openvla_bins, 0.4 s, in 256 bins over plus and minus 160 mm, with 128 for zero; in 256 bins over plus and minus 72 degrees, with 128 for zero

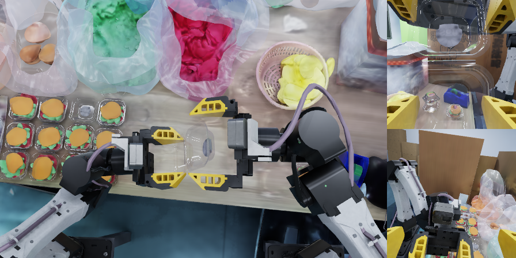R 5 25 548, -100 -1 -1, 1 -99 12, 93. L -28 54 655, 97 -9 -21, 3 96 -28, 62. Camera 953, 0 -25 -97

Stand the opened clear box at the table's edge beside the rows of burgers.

146 126 134 128 136 127 254 128 130 127 128 128 128 158
